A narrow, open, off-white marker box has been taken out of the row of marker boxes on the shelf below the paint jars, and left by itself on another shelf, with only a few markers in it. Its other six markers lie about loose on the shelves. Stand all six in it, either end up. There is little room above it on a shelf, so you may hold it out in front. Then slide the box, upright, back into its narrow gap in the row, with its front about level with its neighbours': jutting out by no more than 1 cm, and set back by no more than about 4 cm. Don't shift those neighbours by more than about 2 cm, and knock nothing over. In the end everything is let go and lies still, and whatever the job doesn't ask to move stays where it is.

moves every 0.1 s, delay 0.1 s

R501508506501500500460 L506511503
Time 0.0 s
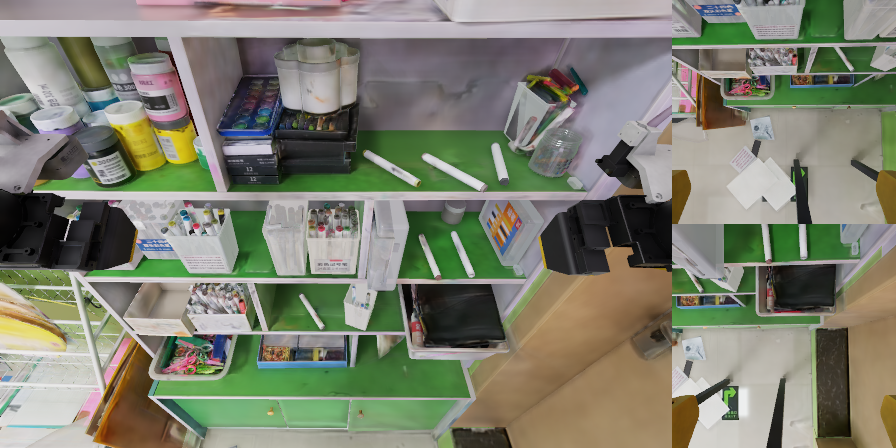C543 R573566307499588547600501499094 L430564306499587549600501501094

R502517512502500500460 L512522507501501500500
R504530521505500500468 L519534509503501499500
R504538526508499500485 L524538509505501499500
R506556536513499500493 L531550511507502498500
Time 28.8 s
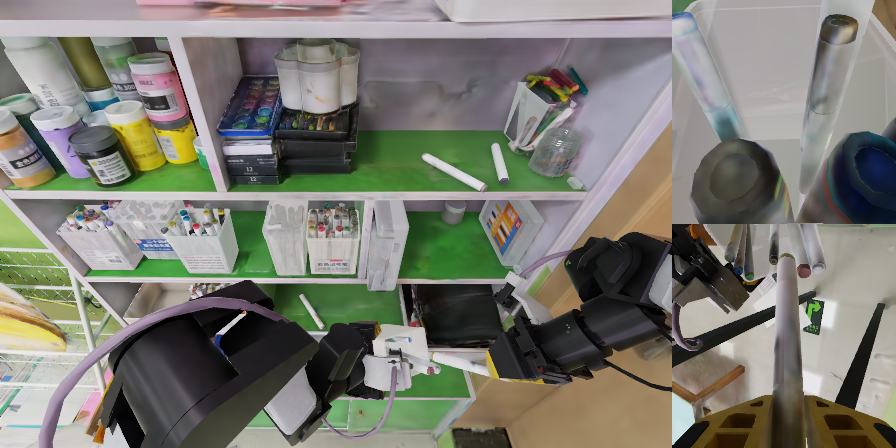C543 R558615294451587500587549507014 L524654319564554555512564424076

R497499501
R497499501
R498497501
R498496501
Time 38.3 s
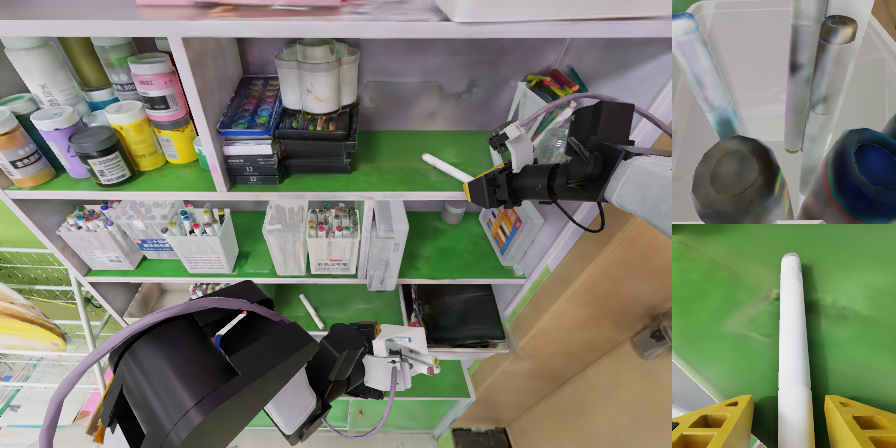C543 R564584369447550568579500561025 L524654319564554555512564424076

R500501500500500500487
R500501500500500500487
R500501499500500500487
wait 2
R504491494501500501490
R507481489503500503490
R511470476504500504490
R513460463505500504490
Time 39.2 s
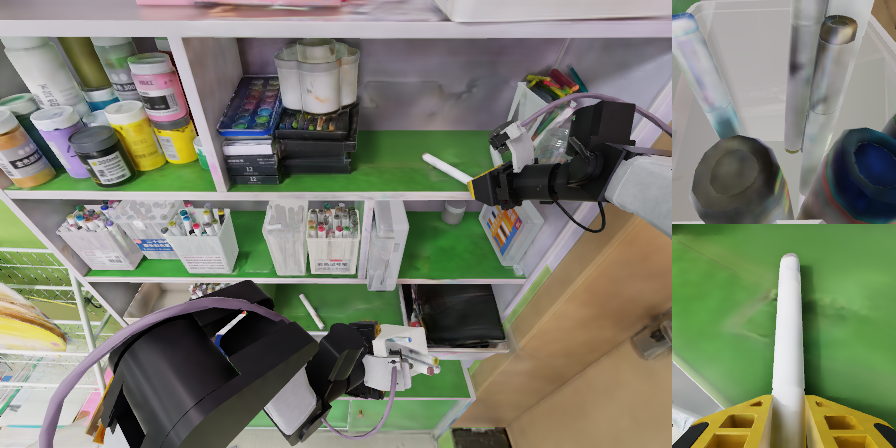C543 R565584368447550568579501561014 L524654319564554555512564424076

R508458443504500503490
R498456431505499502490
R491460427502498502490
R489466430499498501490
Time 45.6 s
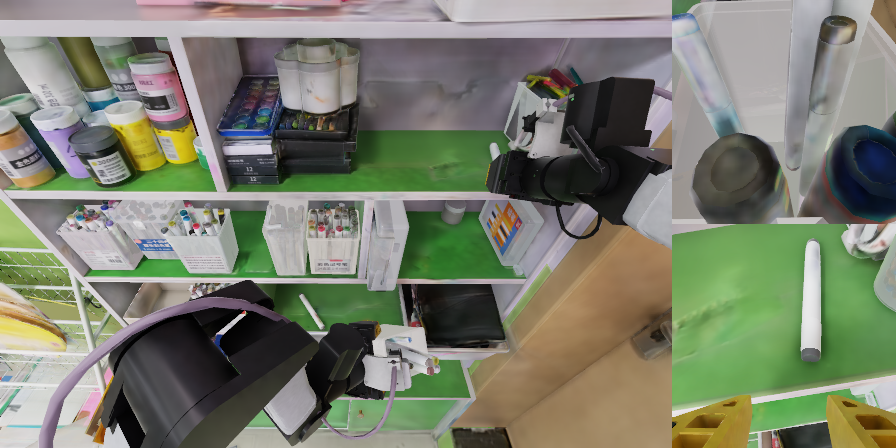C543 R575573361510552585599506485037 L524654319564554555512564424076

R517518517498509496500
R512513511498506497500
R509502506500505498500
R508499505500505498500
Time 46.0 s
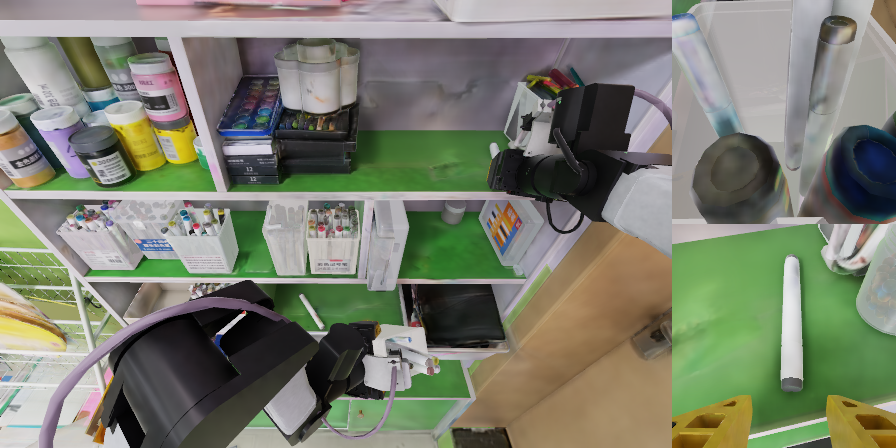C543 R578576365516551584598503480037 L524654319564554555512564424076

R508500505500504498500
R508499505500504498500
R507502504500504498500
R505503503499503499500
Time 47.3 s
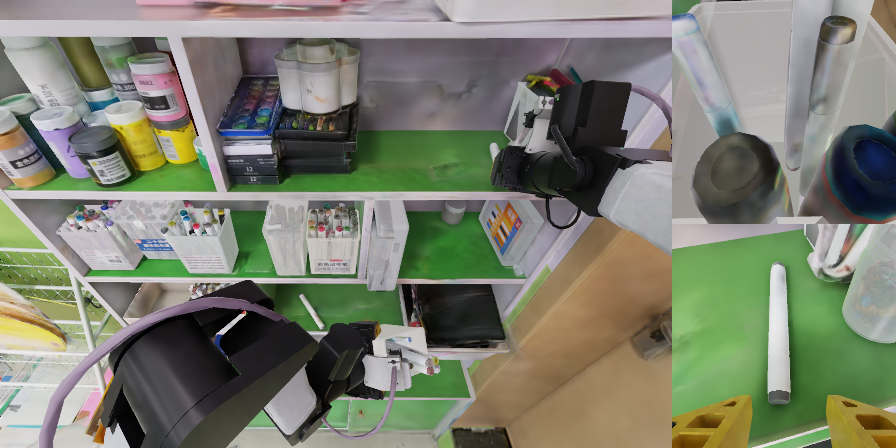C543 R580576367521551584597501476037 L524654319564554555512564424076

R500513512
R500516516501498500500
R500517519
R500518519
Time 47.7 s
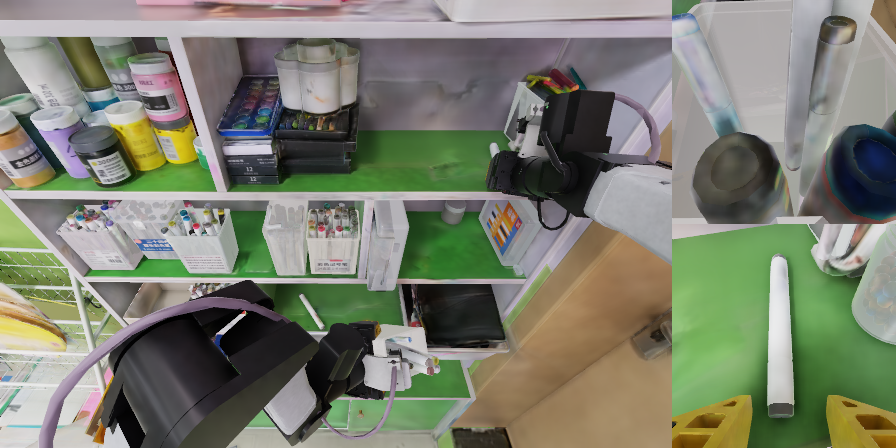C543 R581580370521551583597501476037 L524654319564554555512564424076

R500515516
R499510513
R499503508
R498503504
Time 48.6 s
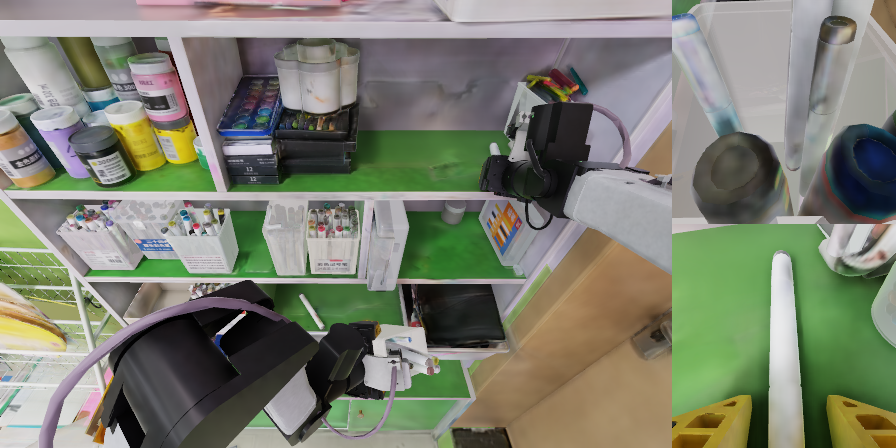C543 R581584376521550584597501476037 L524654319564554555512564424076

R498504500
R499504500
R499504500
R499504499
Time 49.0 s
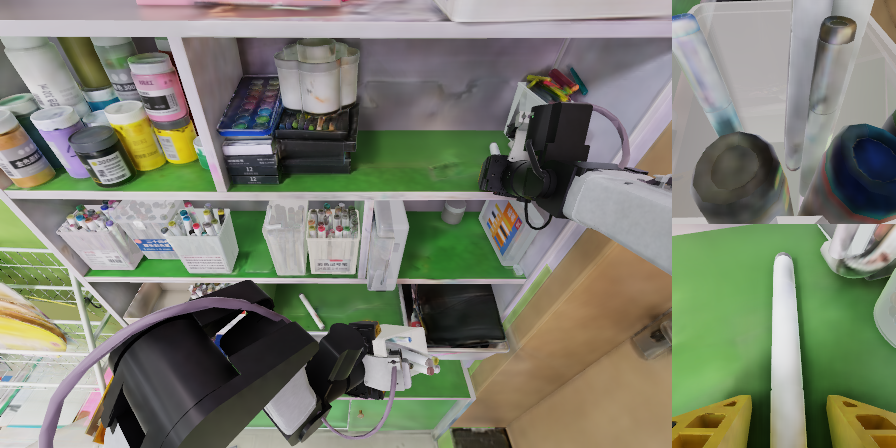C543 R581584376520550584597501476037 L524654319564554555512564424076

R500503499
R500504499
R500503499499499500463
R500503499499500500463
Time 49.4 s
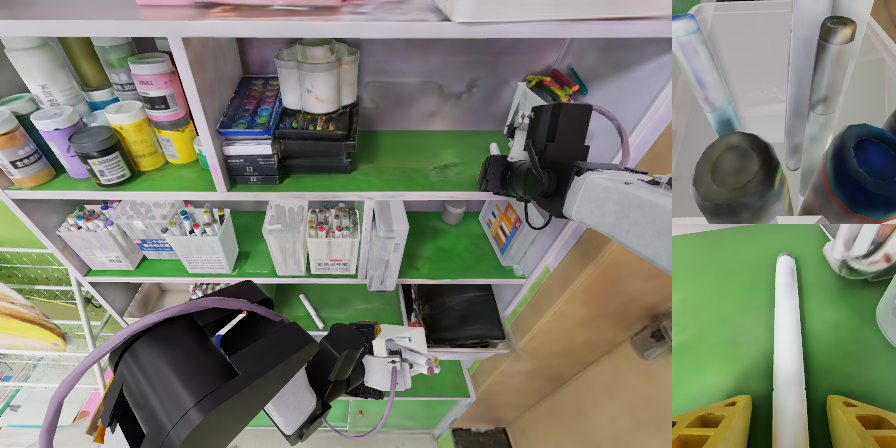C543 R581584376520550584597501477025 L524654319564554555512564424076

R501503499499500500487
R501503499499500500487
R501503499499500500487
R501503499
R501503499
R499493493501500500490
R498483486503500499490
R497472472504500499490
R496460461505499500490
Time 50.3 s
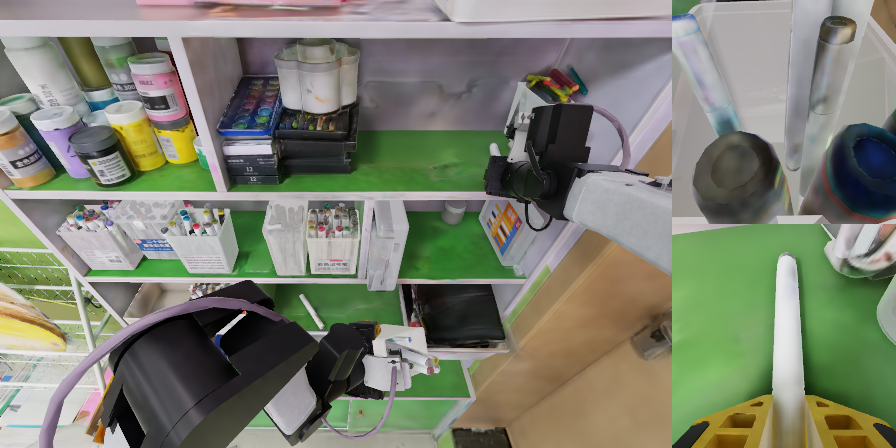C543 R580584374519550585597500478014 L524654319564554555512564424076

R498454444503498501490
R501451432502496502490
R502453426501495504490
R504458427500495504490
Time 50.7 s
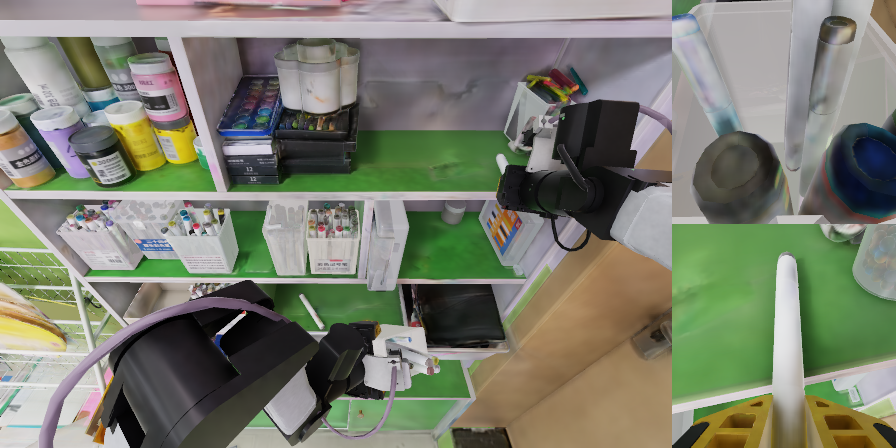C543 R579579356515556582598502481014 L524654319564554555512564424076

R498474432496491506490
R493487436492488508490
R486502441488485511490
R481510445485482513490
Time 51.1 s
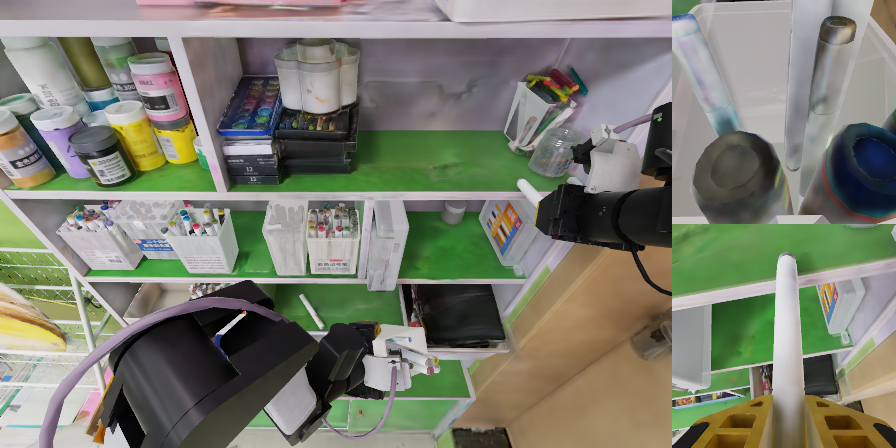C543 R579576332504568573599508487014 L524654319564554555512564424076

R475519449483479516490
R472525452482477517490
R470529456481475518490
R470536458479475519490
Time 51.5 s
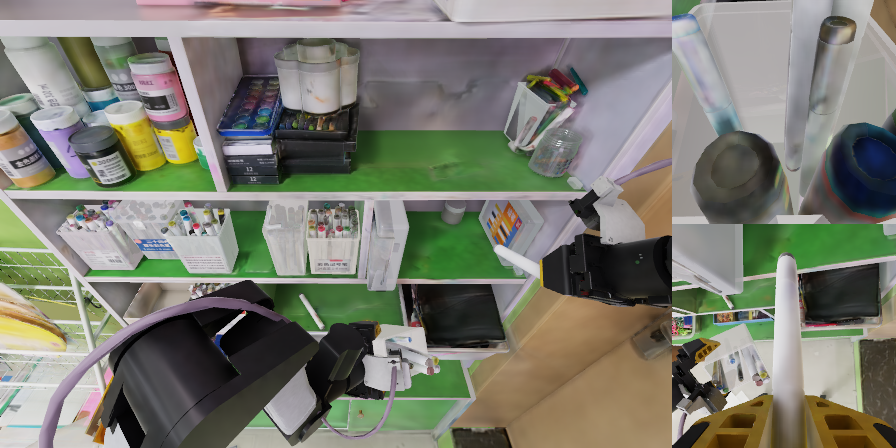C543 R572587312477585548596526500014 L524654319564554555512564424076

R472541458478475520490
R473541458478475520490
R476535468484479516490
R479530479489483513490
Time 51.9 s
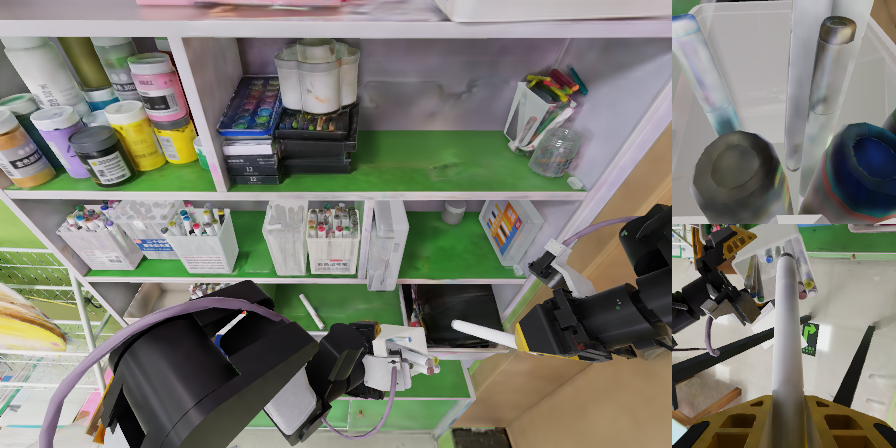C543 R563603297449586509586550509014 L524654319564554555512564424076

R481522493496489508490
R480518503499493505490
R480515511502496503490
R481515514502499502490
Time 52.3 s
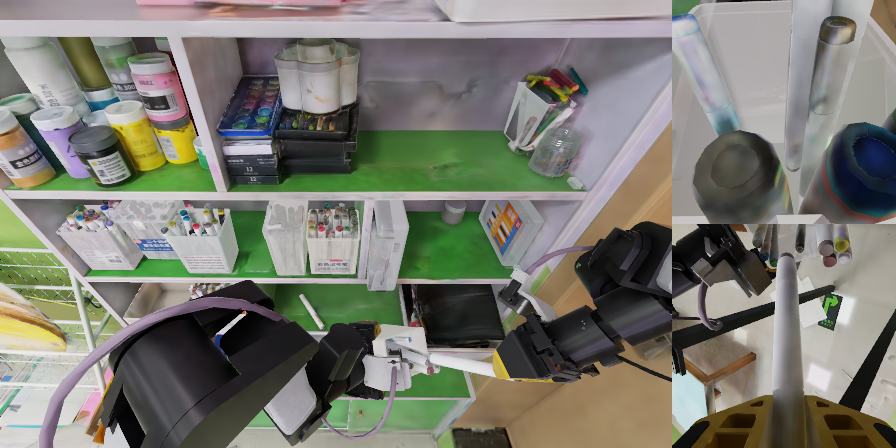C543 R557613294442581495580558514014 L524654319564554555512564424076

R486508508
R491501503
R495497502
R496497503
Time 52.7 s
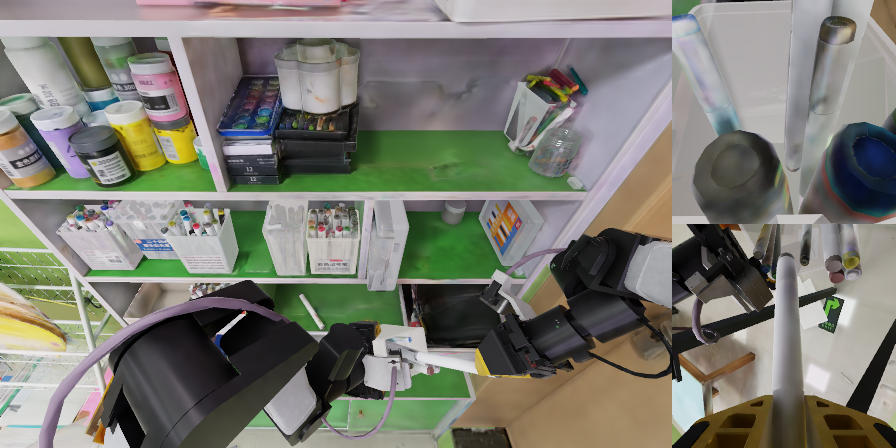C543 R554616296441581494579559515014 L524654319564554555512564424076

R497497503
R497497502
R499497501
R499497501
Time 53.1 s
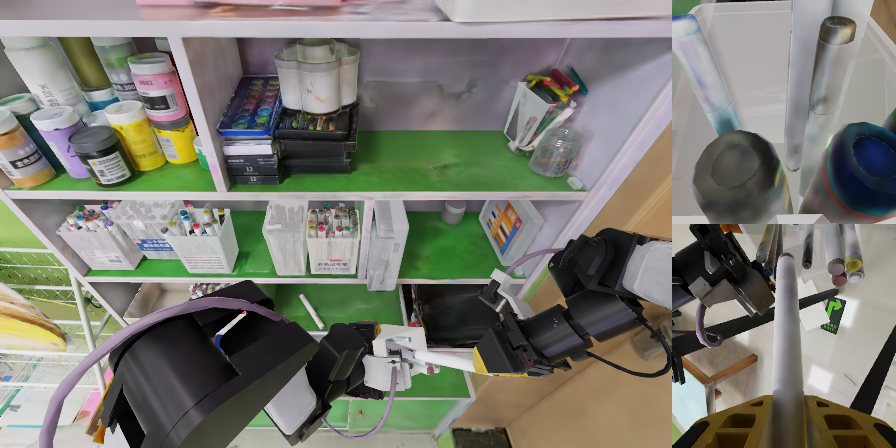C543 R553616296441580495579560514014 L524654319564554555512564424076

R500498500
R500498500
R500498500
R500498500
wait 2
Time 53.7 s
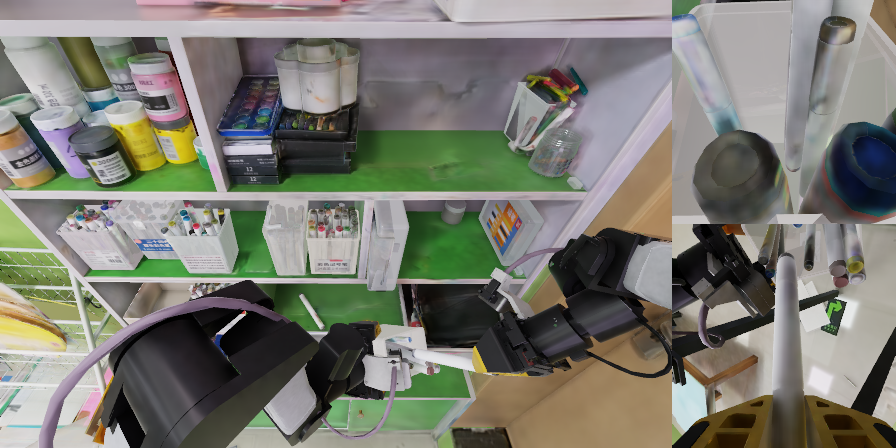C543 R553616296441580496579559514014 L524654319564554555512564424076

hold
hold
R498500500500498500490
R495501500
R494505504498496501490
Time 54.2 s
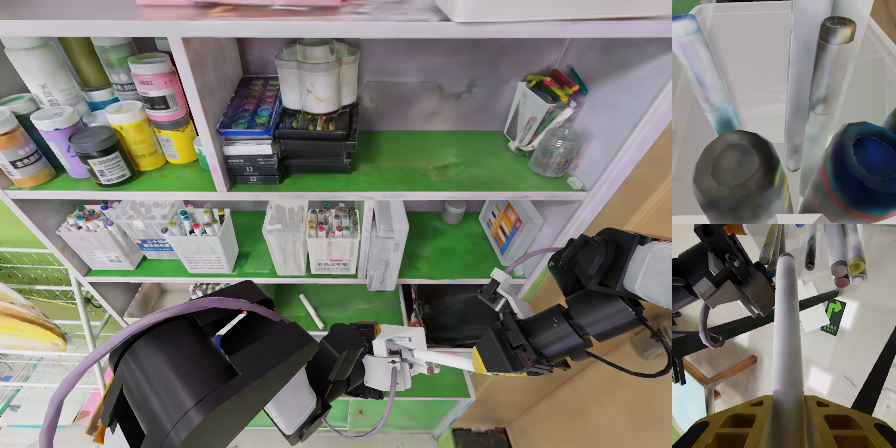C543 R553616296441580495579559515014 L524654319564554555512564424076

R493509508496495501490
R494514514494495501490
R495516520494495501490
R498516524495496501490
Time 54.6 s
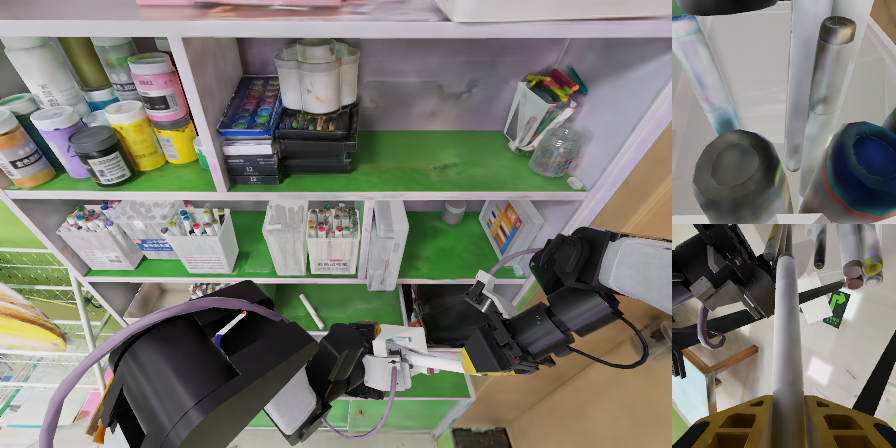C543 R550619298440579489578561516014 L524654319564554555512564424076

R499516526496497501490
R500511520498498500490
R501506513
R502502509
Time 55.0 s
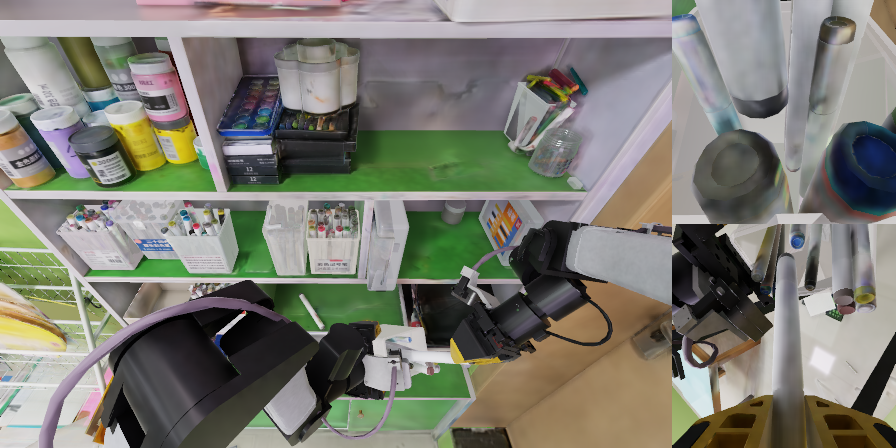C543 R549623303440578483577562516014 L524654319564554555512564424076

R502502509
R502502508
R502502509
R502502506
R501502503
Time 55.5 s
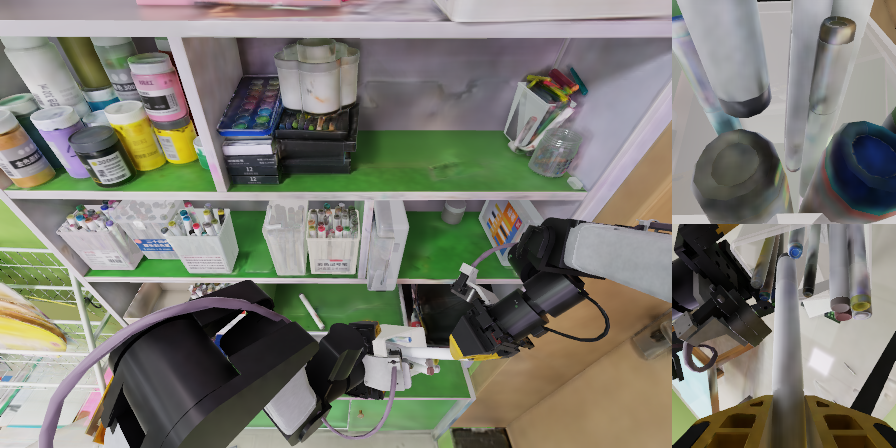C543 R549623304440578484577562517014 L524654319564554555512564424076

hold
hold
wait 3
R500505505499502499490
R499509511498503498490
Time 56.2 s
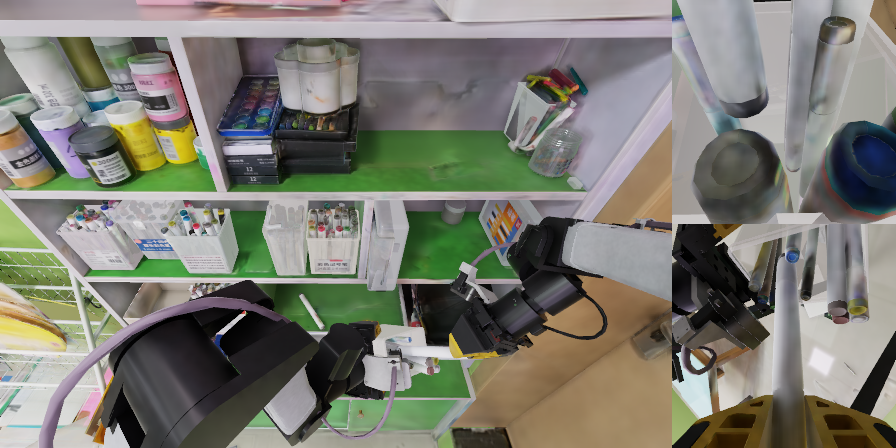C543 R549624305440578484577562516014 L524654319564554555512564424076

R497514515496505498490
R495516516495506497490
R494517518496507496490
R493515519496508496490
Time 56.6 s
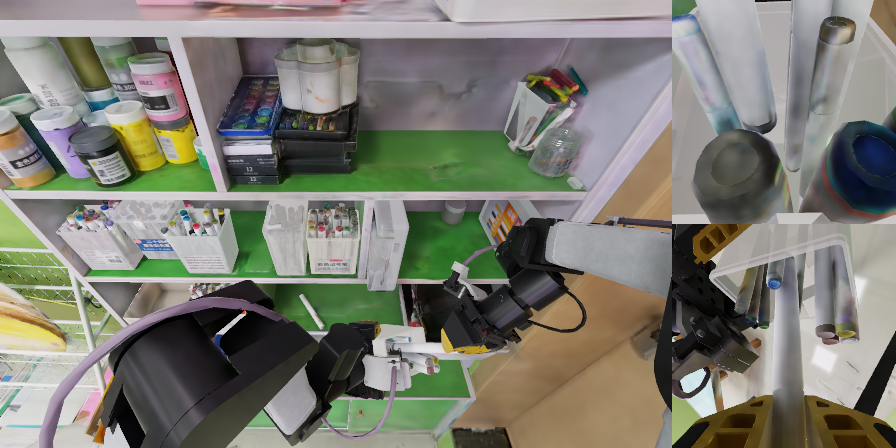C543 R548629310441579483578561512014 L524654319563554555512564424076

R493514517496508496507
R493514516496507497500
R494512512496506497500
R495511510497505498500
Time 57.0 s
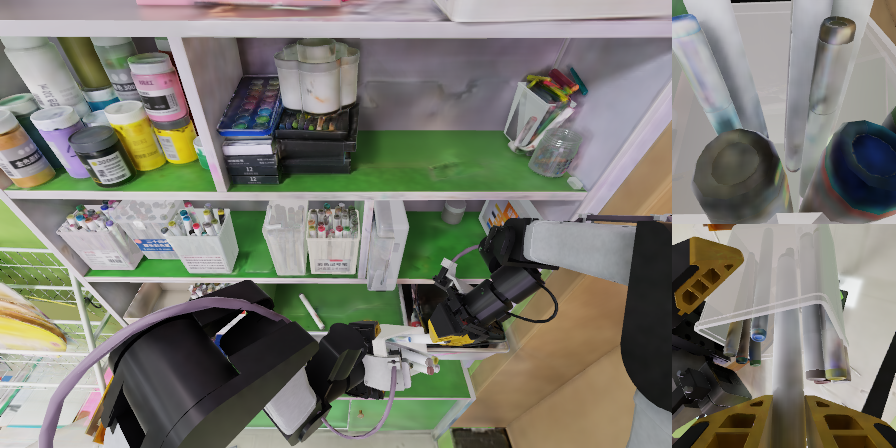C543 R545633316443580485581559506014 L524654319563554555512564424076

R497507506497503498500
R499504504498502499500
R499503501499501499516
R500502500499501499517
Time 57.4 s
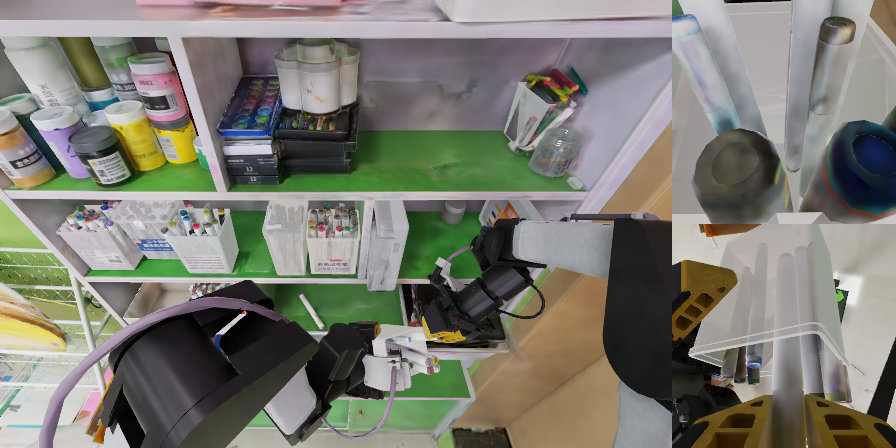C543 R544636318443581485581558503017 L524654319564554555512564424076

R506492497499501499509
R512482494
R516477492502500499500 L491510503500499500490
R518473493506500498500 L482521505499498500490
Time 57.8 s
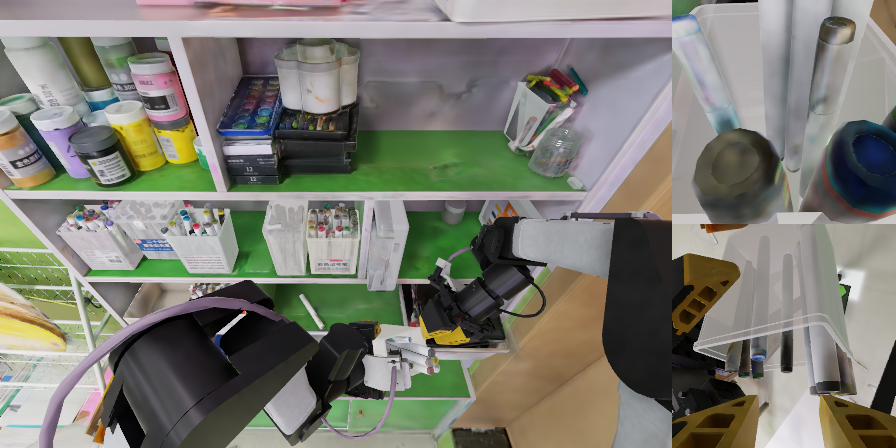C543 R544634317443580482581558501030 L524654319564554555512564424076

R503495499516498496500 L465543507498496501490
R485520501523497495500 L449562508497494503490
R470545495524496495500 L441573507496494504490
R460556486520497495500 L440575505495495505490
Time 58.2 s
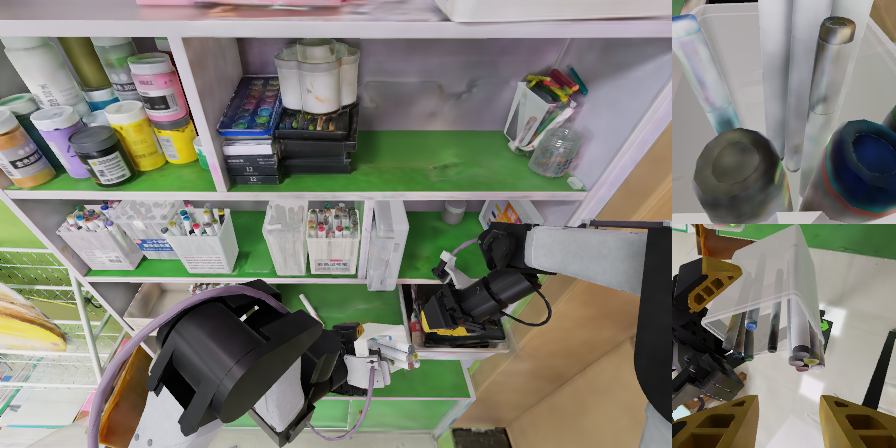C543 R543637322445584502583554517030 L514665324562551560518565426076

R459558486519499495506 L444571505496496503490
R462558488519501494506 L449564508499497501490
R464563488518502494505 L450561506
R468574483514503493500 L449563502500500500490
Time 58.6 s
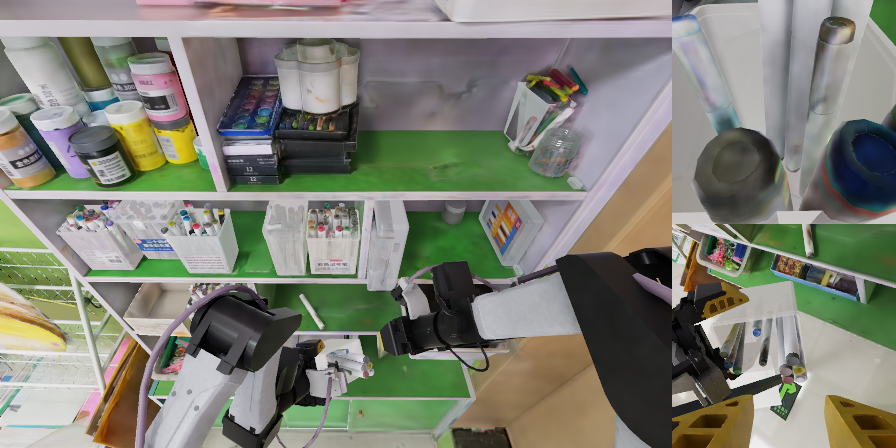C543 R526653326446578531582540542036 L493689327555555563523563425076

R473577487512504492500 L449563497499501500490
R477574496513504491500 L450563494
R482568510513505491500 L452561492500503500490
R483562525515505492500 L453560492500504500490
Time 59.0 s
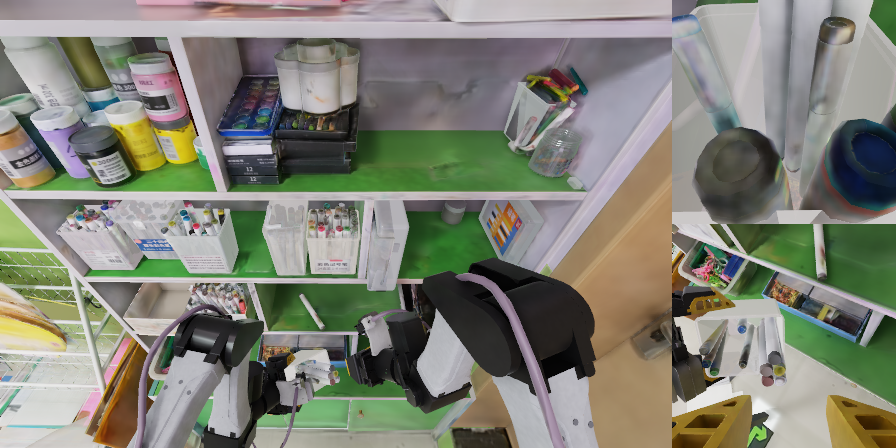C543 R512677325447571546581526553037 L473711329550556566527562426076

R484552542517505494500 L464550490500505500490
R485549548517504494500 L474538489501506499490
R485547553516503494500 L491519491502507499490
R484545556516502494500 L502507492501507498490
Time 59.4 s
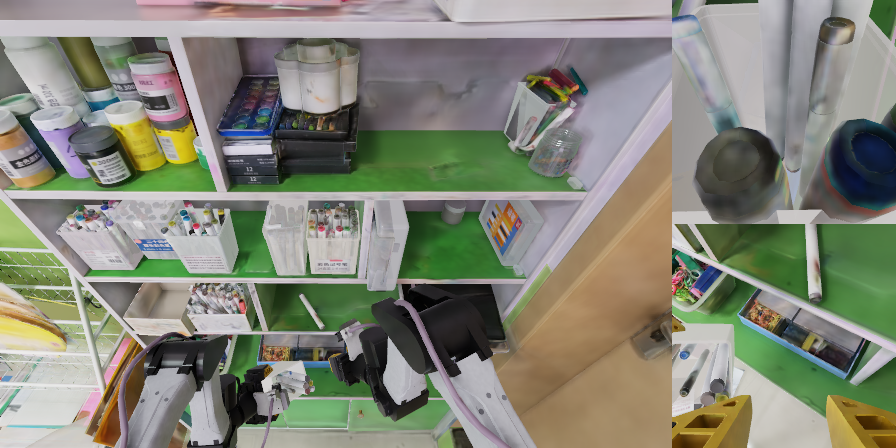C543 R503696339450563559582514556037 L458728328548557567528562427076

R483533551512502494500 L507502492500506498490
R484524543508502494500 L507502492499505498490
R485511537505502496500 L506503491499503498490
R485505533503502497500 L505503492499503498490
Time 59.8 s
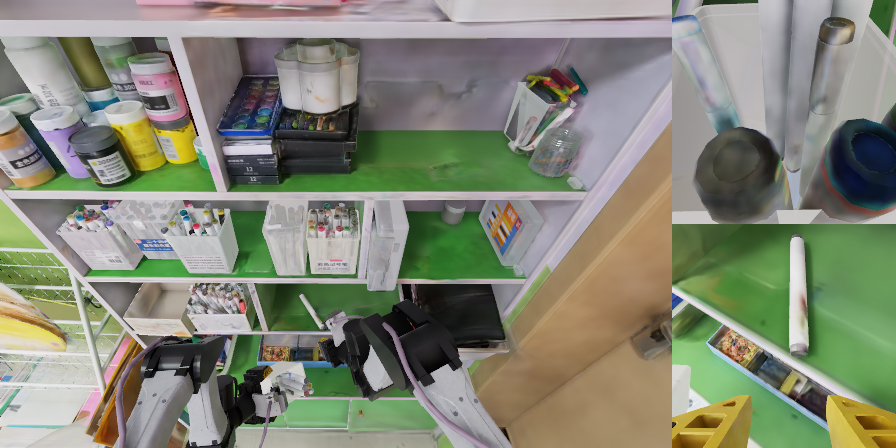C543 R495707356451557566582504557037 L458728328550556566526563427076

R494504519501502497500 L504503492498502498490
R501504507501502497500 L503502494
R506508498499502497500 L502501496
R507510496499502497500 L501501497
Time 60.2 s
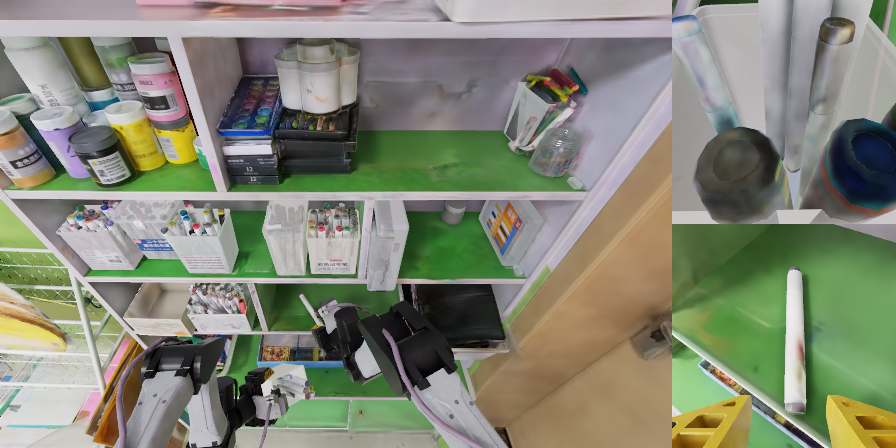C543 R491706363451555568582503557037 L459728327553555565525563426076

R506509497499502497500 L500501497
R506507498499502497500 L500501498
R505505499499502497500 L500501498
R503502500 L500501498
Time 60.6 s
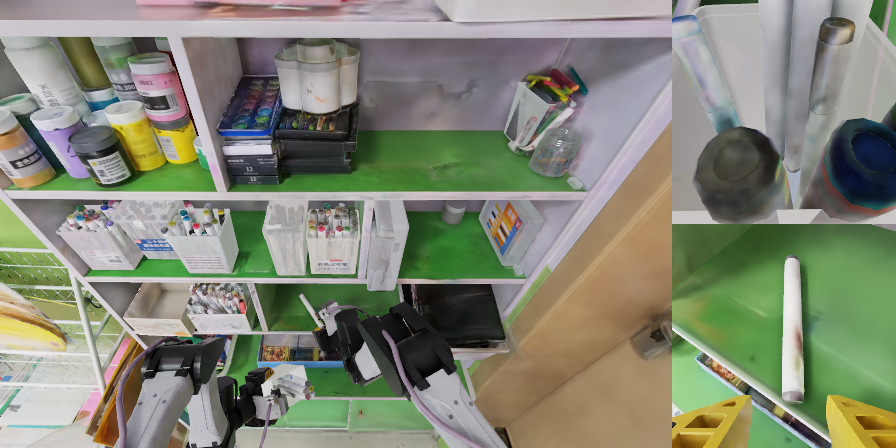C543 R492708362453556568583502556037 L459728327553555564525562426076

L500501498
hold
hold
hold
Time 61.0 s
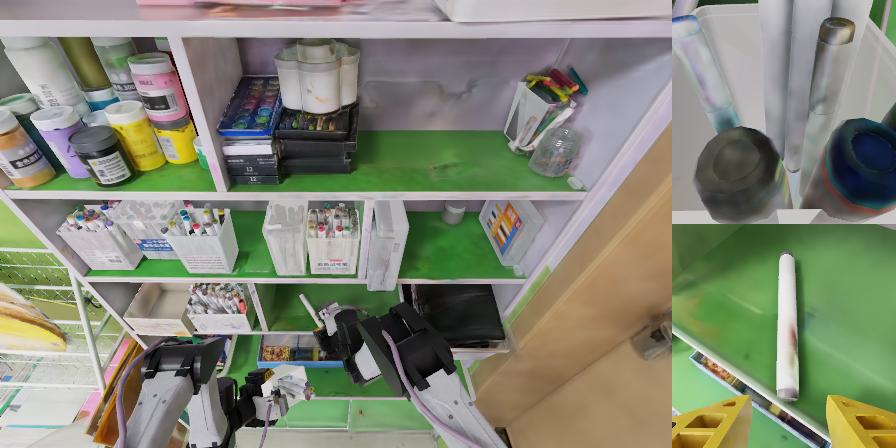C543 R492709363454557568583501555037 L459729327553556564525562426076

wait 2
R498503502
R497506504
R493511509
R492515512
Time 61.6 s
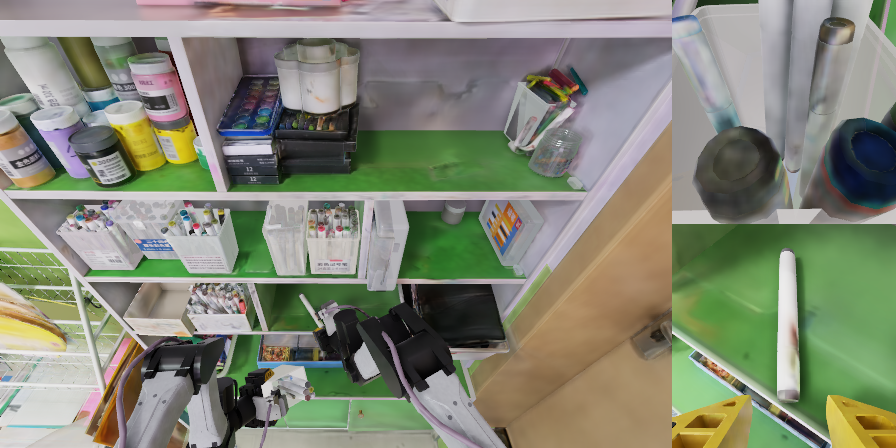C543 R492710363454557568583501555037 L459729326553556564525562426076

R491518513
R491518514501501501500
R492513512
R494509510
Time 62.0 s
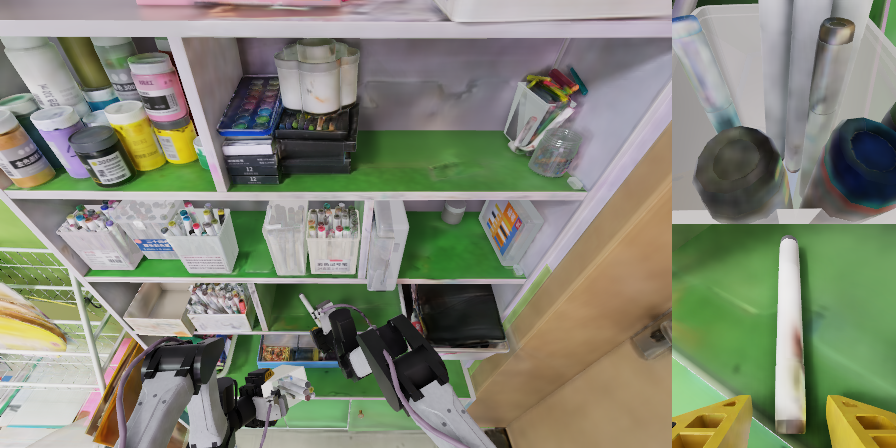C543 R489717367454558568583500555037 L459729326553556564525562426076

R496503507
R499503502
R501503500
R501504499
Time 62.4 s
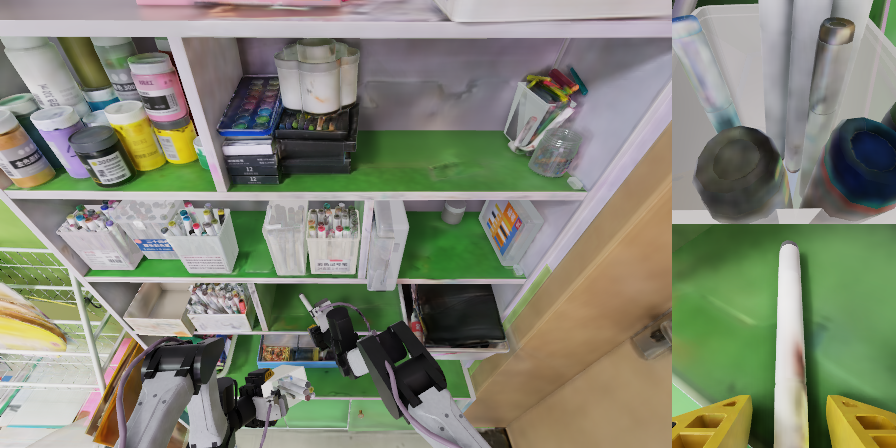C543 R487717370454557569583500555037 L459729326553556564525562426076

R501503499
R501503499
R501504499
R501503499
